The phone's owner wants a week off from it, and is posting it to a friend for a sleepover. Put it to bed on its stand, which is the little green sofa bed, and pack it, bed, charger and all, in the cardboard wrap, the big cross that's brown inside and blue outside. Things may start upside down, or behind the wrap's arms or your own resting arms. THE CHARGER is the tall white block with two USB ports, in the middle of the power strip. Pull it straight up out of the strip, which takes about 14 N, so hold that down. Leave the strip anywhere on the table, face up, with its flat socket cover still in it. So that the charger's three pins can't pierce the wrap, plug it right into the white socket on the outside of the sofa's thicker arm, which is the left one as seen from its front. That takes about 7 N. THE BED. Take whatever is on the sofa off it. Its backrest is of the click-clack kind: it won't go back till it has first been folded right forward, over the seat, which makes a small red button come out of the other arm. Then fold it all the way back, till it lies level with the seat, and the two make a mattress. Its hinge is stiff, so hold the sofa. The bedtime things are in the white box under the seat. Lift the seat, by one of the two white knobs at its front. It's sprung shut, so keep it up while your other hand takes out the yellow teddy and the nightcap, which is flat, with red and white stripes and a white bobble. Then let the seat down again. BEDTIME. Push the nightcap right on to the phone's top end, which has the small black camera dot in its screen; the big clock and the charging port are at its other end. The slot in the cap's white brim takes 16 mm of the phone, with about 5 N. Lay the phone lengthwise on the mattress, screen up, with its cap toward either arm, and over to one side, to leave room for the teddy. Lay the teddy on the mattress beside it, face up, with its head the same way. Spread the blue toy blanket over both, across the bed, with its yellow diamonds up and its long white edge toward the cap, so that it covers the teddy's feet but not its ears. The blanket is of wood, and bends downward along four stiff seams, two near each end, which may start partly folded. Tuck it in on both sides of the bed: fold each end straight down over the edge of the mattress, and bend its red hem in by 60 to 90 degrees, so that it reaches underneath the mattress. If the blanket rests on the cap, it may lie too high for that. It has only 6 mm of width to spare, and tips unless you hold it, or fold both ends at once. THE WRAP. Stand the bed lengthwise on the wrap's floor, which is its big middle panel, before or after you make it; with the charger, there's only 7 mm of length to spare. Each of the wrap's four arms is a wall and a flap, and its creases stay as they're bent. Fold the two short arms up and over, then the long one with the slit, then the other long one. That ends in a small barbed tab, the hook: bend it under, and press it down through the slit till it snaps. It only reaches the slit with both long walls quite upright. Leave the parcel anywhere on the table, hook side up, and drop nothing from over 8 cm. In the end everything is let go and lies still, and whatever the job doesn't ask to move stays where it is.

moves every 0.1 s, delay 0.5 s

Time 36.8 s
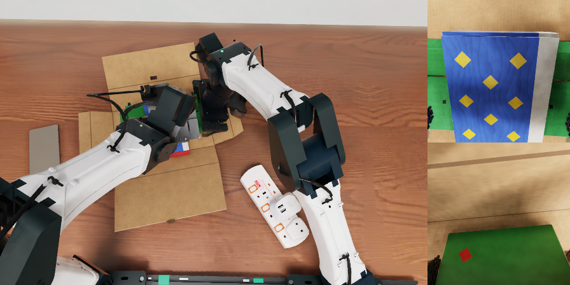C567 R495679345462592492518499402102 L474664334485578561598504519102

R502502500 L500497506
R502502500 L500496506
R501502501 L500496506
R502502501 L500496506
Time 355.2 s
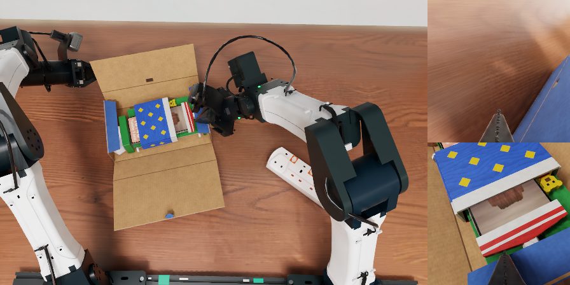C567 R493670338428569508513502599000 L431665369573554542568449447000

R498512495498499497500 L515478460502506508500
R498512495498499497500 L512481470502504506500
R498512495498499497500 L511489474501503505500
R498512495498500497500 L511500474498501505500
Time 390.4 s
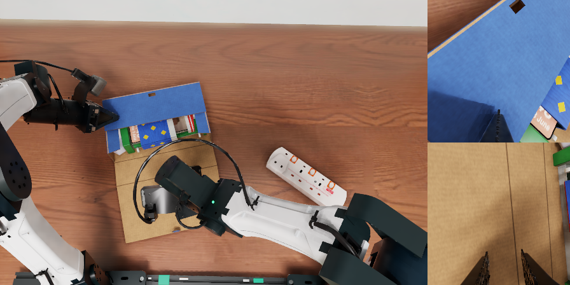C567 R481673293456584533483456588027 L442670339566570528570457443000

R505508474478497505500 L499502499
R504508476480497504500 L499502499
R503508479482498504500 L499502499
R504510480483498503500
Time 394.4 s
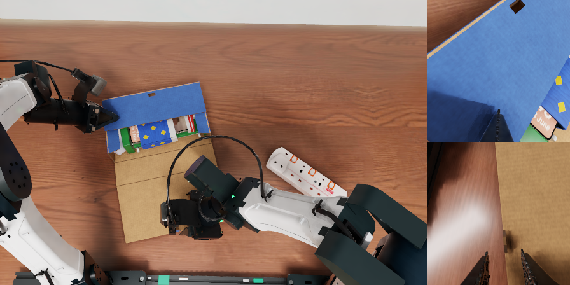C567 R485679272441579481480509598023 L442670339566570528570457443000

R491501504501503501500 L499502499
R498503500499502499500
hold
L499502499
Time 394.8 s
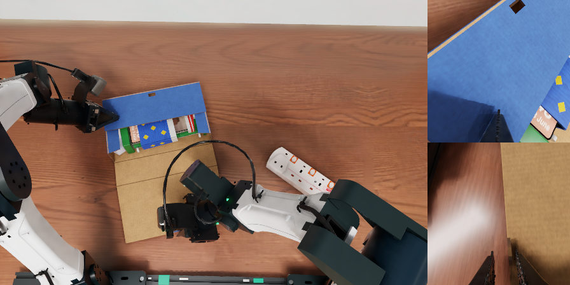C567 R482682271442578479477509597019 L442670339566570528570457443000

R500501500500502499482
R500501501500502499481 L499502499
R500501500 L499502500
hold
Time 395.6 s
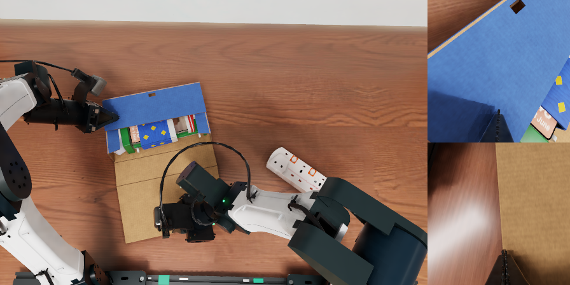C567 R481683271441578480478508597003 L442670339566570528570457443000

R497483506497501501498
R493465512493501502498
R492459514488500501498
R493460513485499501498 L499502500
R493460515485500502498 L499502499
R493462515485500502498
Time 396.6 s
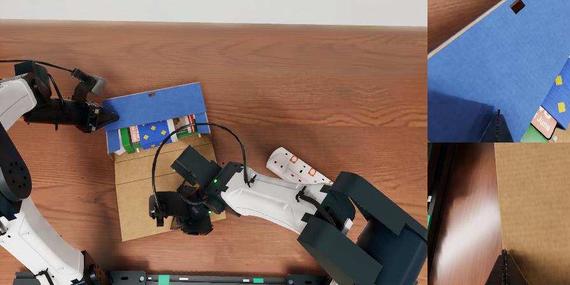C567 R480673273447577466480528594003 L442670339566570528570457443000

R493470521484501502498
R493471522484502502498 L499502499
R493475520486502502498
R494477519489502502498 L499502499
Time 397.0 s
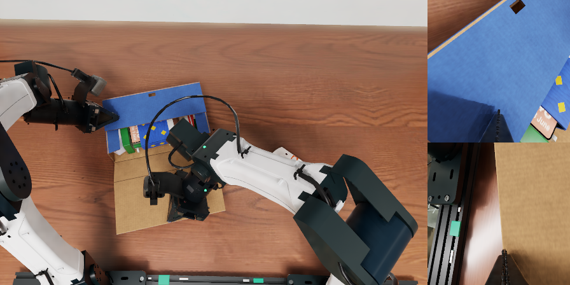C567 R480664276450571451482547586003 L442670339566570528570457443000

R495486512493502502498
R496494505496501502498
R497496503497502503498
R497496504498502503498
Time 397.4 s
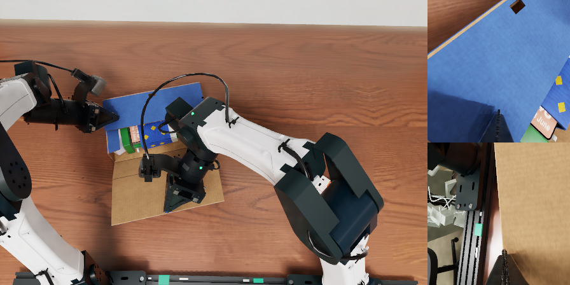C567 R479657281453562437485564575003 L442670339566570528570457443000

R497495505498502503522
R497495504498502502522 L499502499
R497496505498502502515
R498496505498502502500
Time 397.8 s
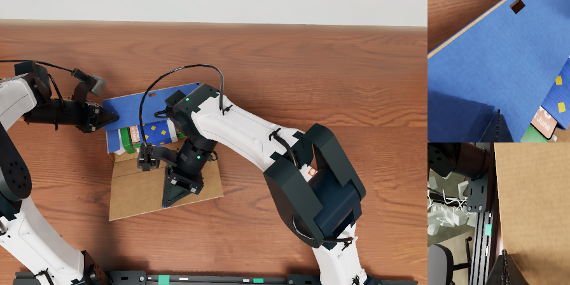C567 R478655282454559434485568572003 L442670339566570528570457443000

R498496505498502502500
R498495505499502502500
R501489514500502503500
R505483522501502504500
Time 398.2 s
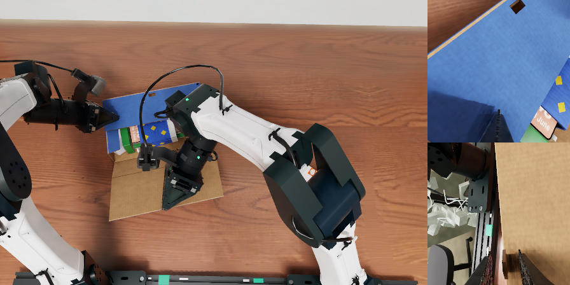C567 R478655282454559434485569571023 L442670339566570528570457443000

R507477523507501504500 L499502499
R510475523512500504500
R510483509517497498500 L499502499
R510487499521495495500
R510486496525496494500 L499502499
R511489492524497492500
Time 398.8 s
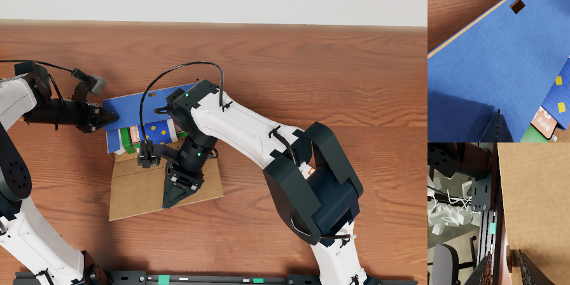C567 R479652284454559434487570571024 L442670339566570528570457443000

R513493495524500491500
R514496498524502491500 L499502499
R514497499525504492500 L499502500
R514496499525505493500
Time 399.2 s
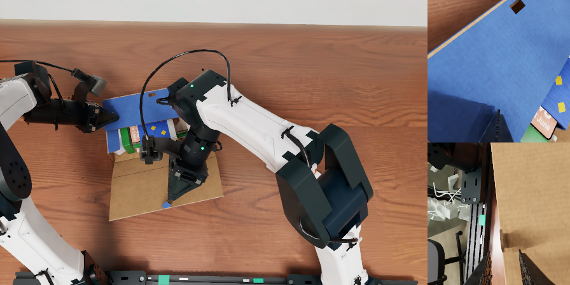C567 R482650284459571442485557581024 L442670339566570528570457443000

R514497500525508495476
R514498501525509496476 L499502499
R515499502525511498493 L499502499
R514499503524512499500
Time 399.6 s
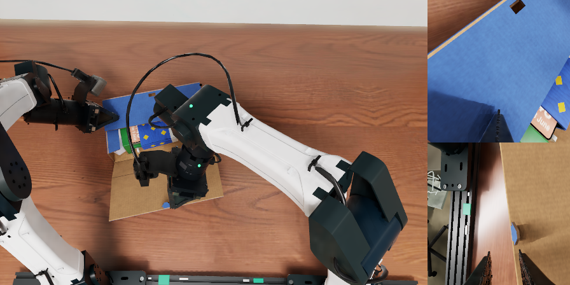C567 R483650281466586461486536592024 L442670339566570528570457443000

R515499504523514501500
R514500505523515503500
R514501505522516505500
R514501506522517507500
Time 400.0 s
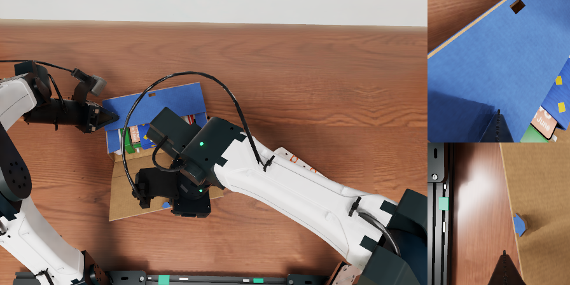C567 R485651278467593486489511599000 L442670339566570528570457443000

R514502507520518509500
R515502508519518510500
R514503509518519511500
R514504509517519512500
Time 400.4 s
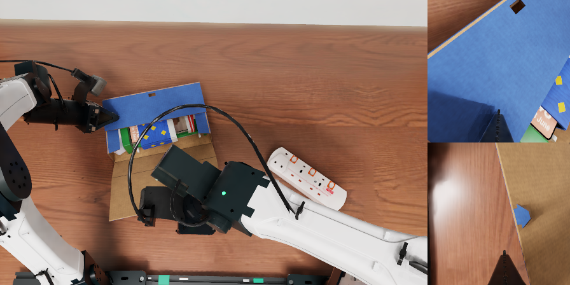C567 R487653276462592511498487599000 L442670339566570528570457443000

R511508512514518510500
R510511514511516507500 L499502499
R508511514509514505500
R507511512507511503500
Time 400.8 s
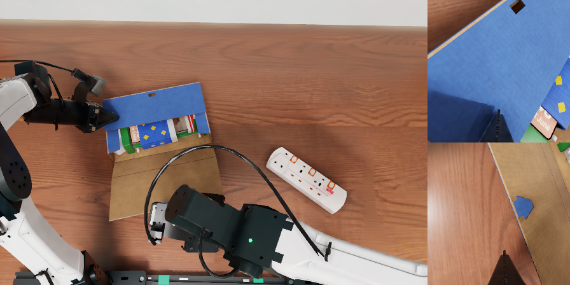C567 R489656275453582533512469594000 L442670339566570528570457443000

R506510512504508501500
R504507512502506500500
R501505512502505500500 L499502499
R500505511501504500500
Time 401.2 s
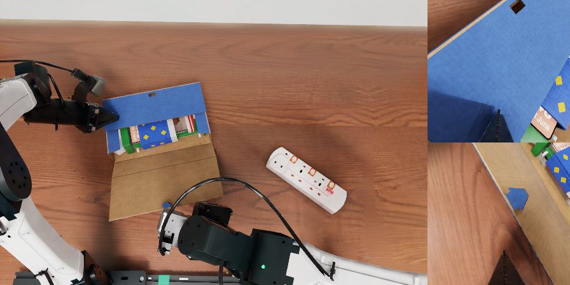C567 R489659276449571549527460587000 L442670339566570528570457443000

R500504512501504501500
R500502512501504501500
R502501510501503501500
R503499509501503500500
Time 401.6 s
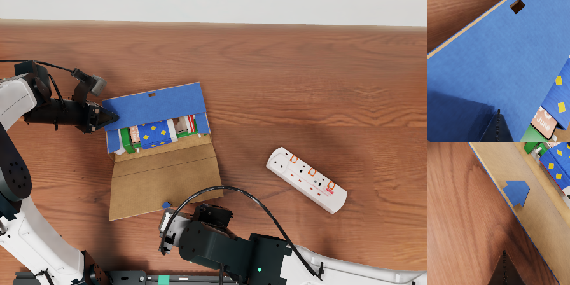C567 R489662277451570552530458586000 L442670339566570528570457443000

R503498508501503501500 L499502500
R503498508
R503498508 L499502499
R503498508
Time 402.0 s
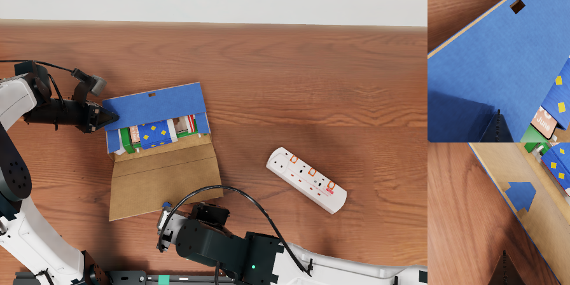C567 R488664278451570552531458585000 L442670339566570528570457443000

R503498507
R503498507
R503498507
R503498507
R503498507
R502498506 L499502499
R501499504
R501499503
R501499503
R501500502 L499502499
R501500502
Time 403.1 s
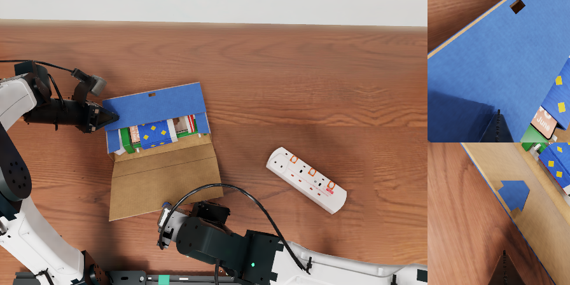C567 R488664280452570553532458585000 L442670339566570528570457443000

R501499502
R501500502 L499502500
R501500502
R501500502
R501500502
R501500502 L499502499
R501500502
hold
L499502499
hold
R496496506501501501500 L499502499
R491493511502501502500 L499502499
R494496509 L499502499
R496497504501500500500 L499502499
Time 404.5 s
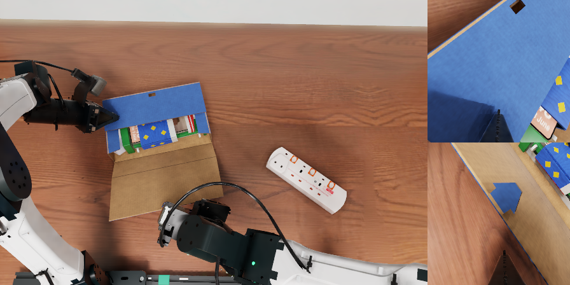C567 R488664280452569553533458584000 L442670339566570528570457443000

R492483509500500501500 L499502499
R488472517499501502500 L499502500
R483463522499502504500
R481459525499502506500
R481462527499501505500
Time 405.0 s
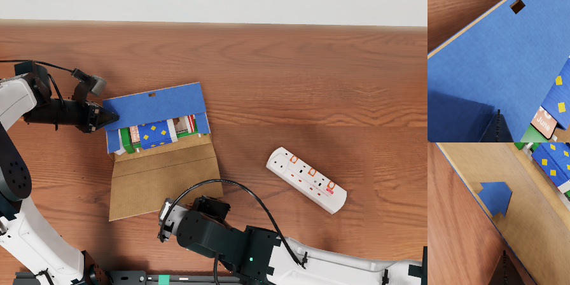C567 R488665282452569555535458584000 L442670339566570528570457443000

R481465529498500505500 L499502499
R481467529498500505500 L499487501502500500500
R482469527498499504500 L499472503505500499500
R484474521499499503500 L498464505507500498500
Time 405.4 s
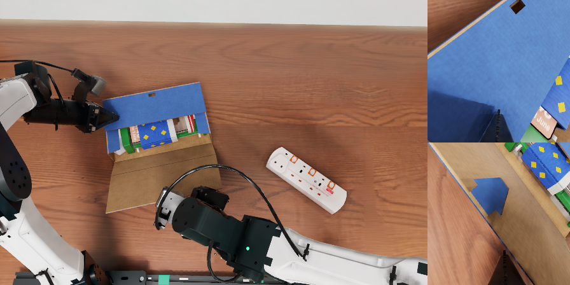C567 R487659288456571555538459583000 L442670339566570528570457443000

R484475524499498503500 L497456507509500499500
R483476528499498503500 L495449511511500499500
R482475534499499504500 L493449513512500500500
R482476534499499503500 L493453513513500500500
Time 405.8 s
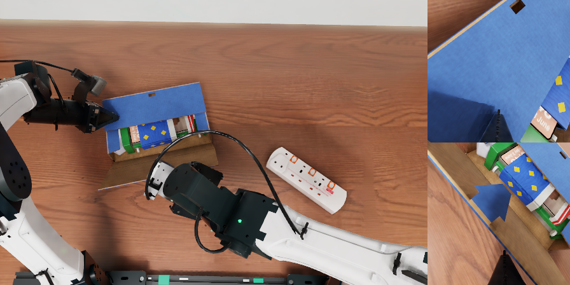C567 R484651298456572554542463583000 L442670338566570527570456444000

R482479533498498503500 L488467525507497496500
R482482533499498503500 L484478536501495492500
R483484530499498503500 L481487548498492489500
R484486526499498503500 L482496547495491486500
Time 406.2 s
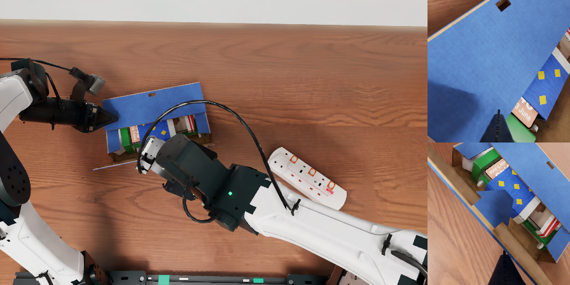C567 R481647307457573554545465582000 L442664336566570525570454445000

R485486523499498503500 L485492545496491486500
R485488528499498501500 L488491547498491487500
R483490533498497500500 L491494548498491487500
R485490526499497501500 L495492534499493489500
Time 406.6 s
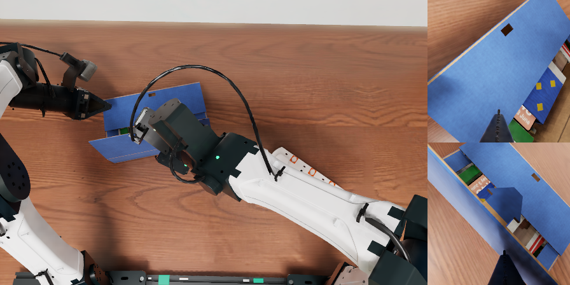C567 R478645318458574553547468582000 L438660344567570526571452448000

R487491521500496501500 L499495526499495490500
R487492518500496501500 L501493524500496491500
R487494522500497501500 L502490522503497493500
R488496523499497500500 L503488514504498493500
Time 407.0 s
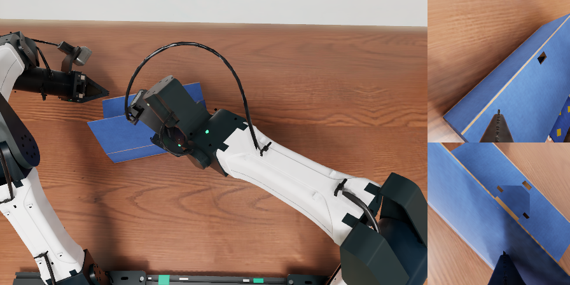C567 R475645327460577550548470583000 L434665357570567524570441460000

R486502528498497499500 L503484510505499494500
R484507534498497499500 L503482511506499495500
R486510530498497499500 L503483510505499495500
R489510523499497499500 L503483509505499494500
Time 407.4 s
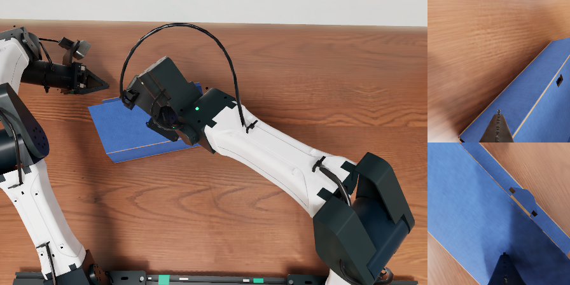C567 R473646333461578548547472584000 L432669363572566523569436467000

R490509518499497500500 L503483509505500495500
R490509517499497500500 L503484509505500495500
R492507512 L503484510506500495500
R494509509 L503485509506500495500
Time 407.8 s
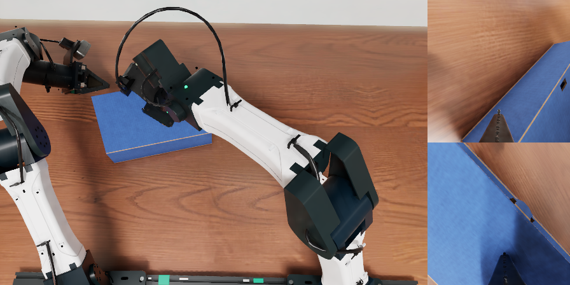C567 R470651343463581545546474585000 L432669363572566523569435468000

R494509508 L503485509506500495500
R494510508499498500500 L503485509506500495500
R494511508 L503485509506500495500
R494509507 L504485509506500495500
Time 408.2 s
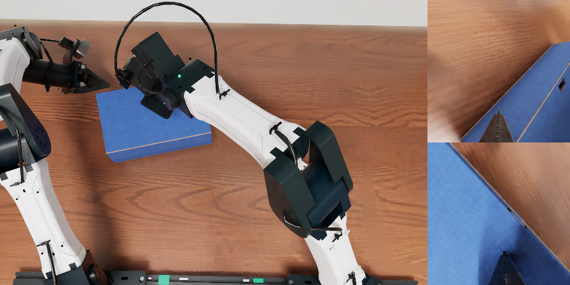C567 R468655348464582544545474585000 L432669363572565523569435468000

R494508507 L503487507505500495500
R494509507 L503490505503500496500
R494509507499497500500 L502492504503500497500
R494507506 L501494503503500498500
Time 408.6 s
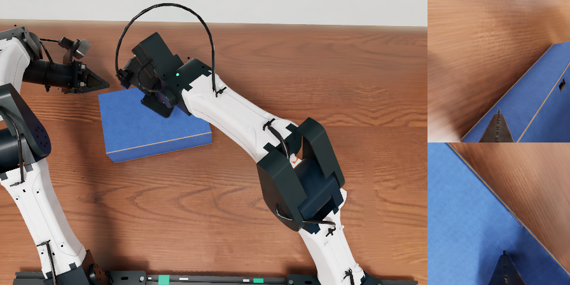C567 R467658349465583543545475586000 L432668364572565523569435468000

R495504504 L501494502
R496502502 L502495502
R496502501 L502495502
R496501501 L502495502
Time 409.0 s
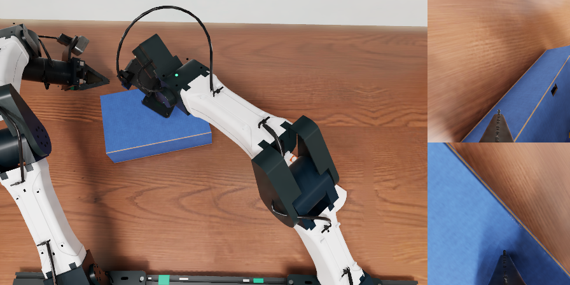C567 R467660351465583543545475586000 L433666365574563525567434466000

R497501500 L501495502
R497502500 L502495502
R497502500 L501495502
R497502500 L502495502
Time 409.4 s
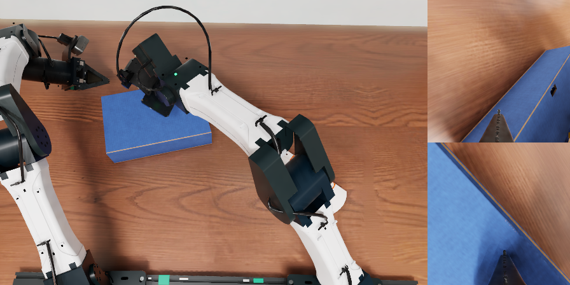C567 R467661352465583543545475586000 L433666365574563525567434466000

R497502500 L502495502
R497502500 L501495502
R497501500 L501495502
R497501500 L502495502
R498501499 L502495502
R498501499 L501494502
R498501499 L501495502
R498500499 L502495502
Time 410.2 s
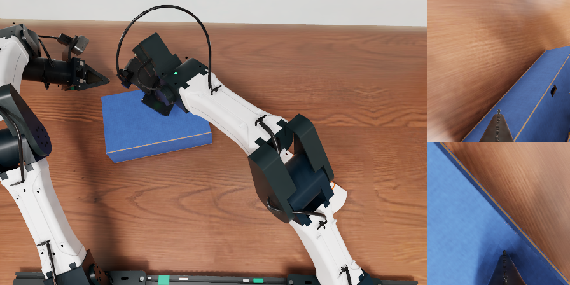C567 R466661352464583542544475586000 L433666365574563525567434466000

R498500499 L502495502
R498501499 L501495502
R498501499 L502495502
R498501499 L502495502
R498501499 L502495502
R498501499 L501495502
R499500499 L501495502
L502495502
L502495502
R497505502 L502495502
R496510506498500498500 L502495502
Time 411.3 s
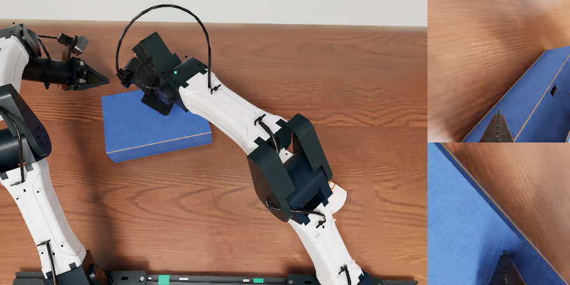C567 R466661352464583542543475587000 L433666365574563525567434466000

R496513507 L501495502
R497512508 L501495501
R498510507500500500500 L501496501
R499508506 L500496501
R500505505 L500497501
R500503504 L500497501
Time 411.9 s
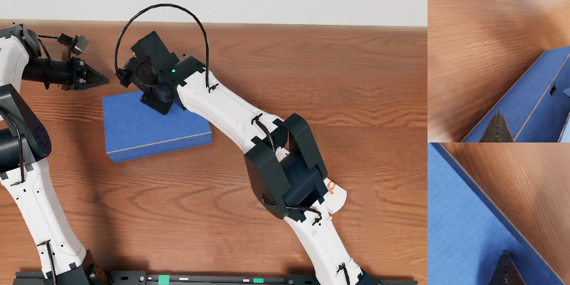C567 R465663354465584540543476587000 L433666365574562525567434466000

R505512500499501498500 L500497501
R508520497498501497500 L500497501
R509524495497501496500 L500497501
R512529493496501494500 L500497501
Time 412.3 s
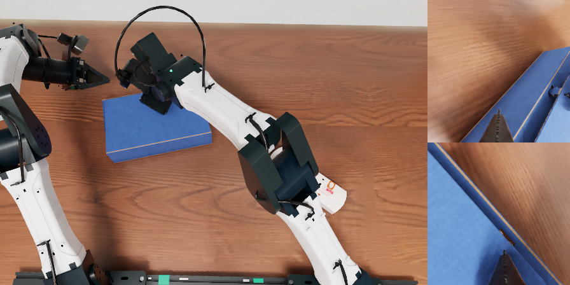C567 R464666355465585539542477588000 L433666365575561525566433466000

R514532492495501493500 L500497501
R516535491494502492500 L500498500
R517538490493502491500 L500498500
R517538490493502491500 L500498500
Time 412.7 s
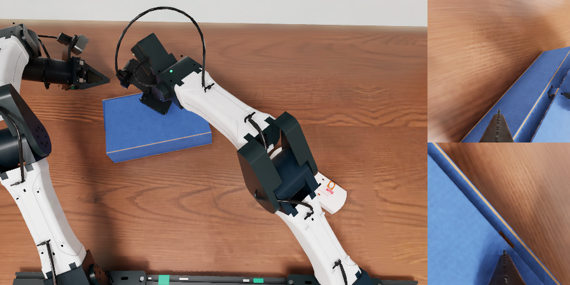C567 R464667355464585540542477588000 L433666365575561525566433466000

R517541490493502491500 L500498499
R517543490493502491500 L500498499
R518546489492502491500 L500498499
R518546489492502490500 L500498500
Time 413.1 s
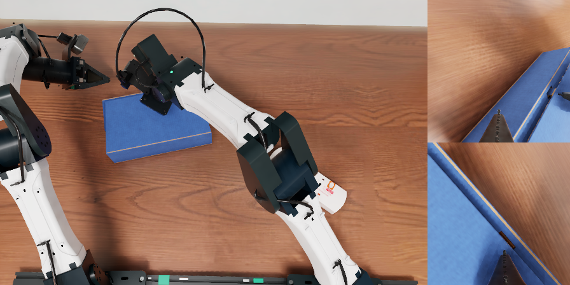C567 R464667355464584540542477588000 L433666365575561526566433466000

R516546490492502491500
R515545491492501492500 L500498500
R515545491492501492500 L500498499
R515545491492501491500 L500498500
R516545491492502491500 L500498499
R515544492493502492500 L500498500
R515544492493502492500 L500498499
R515540491493502492500
R515540491493502492500 L500498499
R515541491493502491500 L500498500
R515540491493501491500
R515540492493501492500 L500498500
R514539492494501492500
